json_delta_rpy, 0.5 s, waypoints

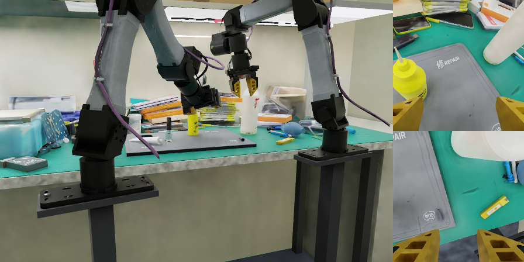R 302 -220 158, -3 -16 -99, -35 -92 16, 32. L 338 -88 112, 54 -65 -53, -62 -74 27, 67. Camera -582 382 238, 89 -42 -19, -43 -90 -1

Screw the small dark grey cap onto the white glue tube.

{"right": {"position": {"x": -23.5, "y": 34.1, "z": -53.7}, "rotation": {"roll": 17.5, "pitch": 17.9, "yaw": 12.7}, "grip": 0.30}, "left": {"position": {"x": 23.2, "y": 67.4, "z": 26.1}, "rotation": {"roll": 6.2, "pitch": 16.6, "yaw": 15.1}, "grip": 0.59}}
